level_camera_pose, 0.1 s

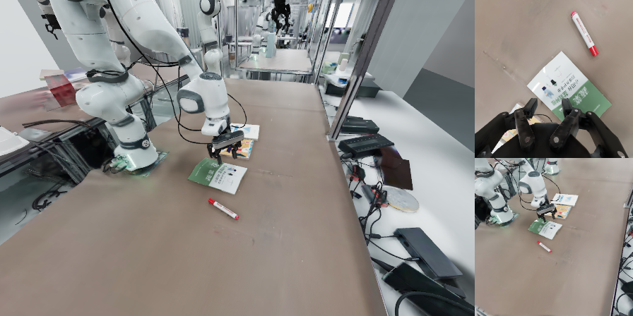R -45 494 586, 11 99 3, -90 11 -42, 55. Camera 580, 0 64 77, 100 0 0
R489623396511599503410511458055

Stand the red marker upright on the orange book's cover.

R487621386514599496416510446055
